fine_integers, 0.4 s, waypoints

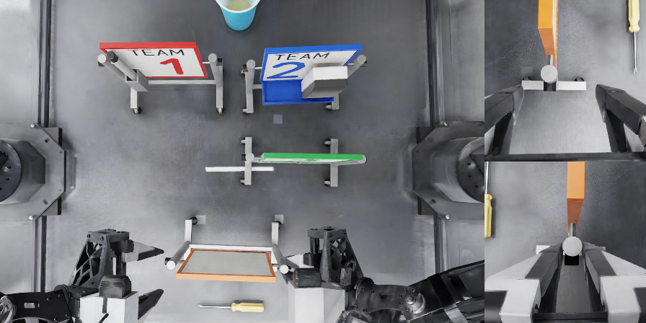R -158 -79 178, 0 58 -81, 100 2 1, 14. L -160 125 205, -1 -57 -82, -100 1 0, 56. Camera -7 -9 722, 4 0 -100, 0 -100 0
-15804,-7901,17795,-18489,-18846,-6037,1386,-15976,12490,20488,18704,-18842,5788,5560

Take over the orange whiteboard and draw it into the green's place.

-15665,-8039,17112,-18638,-18966,-6021,0,-15168,10726,17393,18361,-19046,5716,3337
